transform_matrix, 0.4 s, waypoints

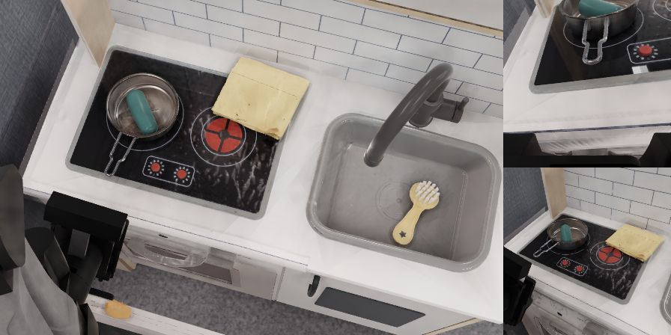R 245 114 -63, 82 11 -55, 0 -98 -20, 40. Camera 97 -156 841, 31 9 -95, 27 -96 0
matrix: 0.566 0.001 0.824 0.245 -0.162 -0.980 0.113 0.114 0.808 -0.198 -0.555 -0.063; gripper: 0.040

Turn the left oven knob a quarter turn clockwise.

matrix: 0.578 -0.013 0.816 0.241 -0.162 -0.982 0.099 0.107 0.799 -0.189 -0.570 -0.066; gripper: 0.061
